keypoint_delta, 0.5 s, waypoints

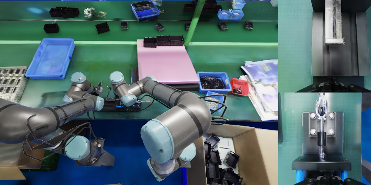R -125 954 454, -1 100 0, -1 0 -100, 0. L -310 1000 488, 15 99 0, -2 0 -100, 0. Camera 1039, 0 87 49, 100 0 0

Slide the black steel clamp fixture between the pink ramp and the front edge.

R522494501500499499500499499 L520492501499500501499500501
